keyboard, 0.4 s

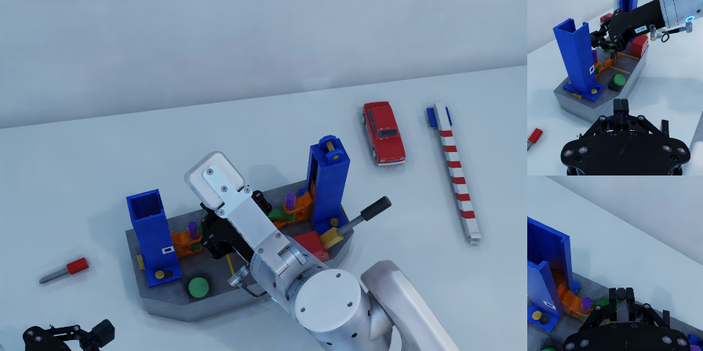R -58 603 349, -50 46 73, 73 -23 65, 11. L -162 574 183, 67 27 69, 71 -1 -70, 0. Camera 731, 0 84 55, 100 0 0

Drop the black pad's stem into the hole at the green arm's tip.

R> a2 f6 w8 k2 e2 j6 x11
